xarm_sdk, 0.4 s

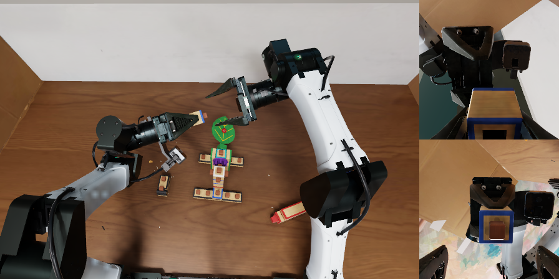R 388 10 309, -17 93 -31, -75 -33 -57, 66. L 375 64 287, 31 -95 10, 58 10 -81, 31. Camera 54 4 754, 49 3 -87, 3 -100 -2
right.set_servo_cartesian([388.2, 10.5, 309.0, -118.9, 49.5, -12.3])
right.set_gripper_position(620)
left.set_servo_cartesian([375.3, 64.0, 287.4, -82.8, 35.3, -157.7])
left.set_gripper_position(297)

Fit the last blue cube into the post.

right.set_servo_cartesian([389.5, 10.4, 309.2, -118.7, 49.3, -12.2])
right.set_gripper_position(630)
left.set_servo_cartesian([378.7, 63.9, 290.5, -82.3, 35.3, -156.9])
left.set_gripper_position(0)
